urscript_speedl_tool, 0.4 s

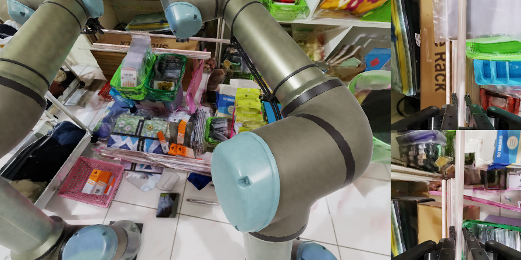R -48 355 650, 9 87 49, -16 50 -85, 11. L -420 352 722, 9 86 50, -17 51 -85, 11. Camera 750, -3 86 52, 100 3 0

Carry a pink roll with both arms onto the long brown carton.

speedl(in_tool([-0.006, -0.054, 0.022, 0.09, 0.00, -0.01]), a=5) # right
rq_move(252) # right
speedl(in_tool([-0.007, -0.049, 0.021, 0.09, -0.01, -0.03]), a=5) # left
rq_move(250) # left
